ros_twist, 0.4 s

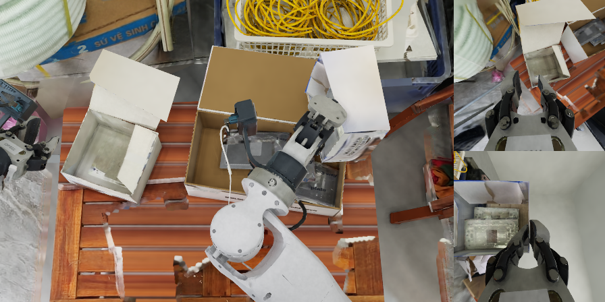R 477 -111 317, 83 -55 6, -4 5 100, 1. L 446 359 201, 64 -38 -67, -50 -87 0, 34. Camera 127 33 1111, 32 2 -95, 5 -100 0

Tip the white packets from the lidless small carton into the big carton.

right_twist: {linear: {x: 0.010, y: 0.069, z: -0.005}, angular: {x: -0.47, y: 0.08, z: 0.02}}
right_gripper: {position: 0.000}
left_twist: {linear: {x: 0.000, y: 0.000, z: 0.000}, angular: {x: 0.00, y: 0.00, z: 0.00}}
left_gripper: {position: 0.034}
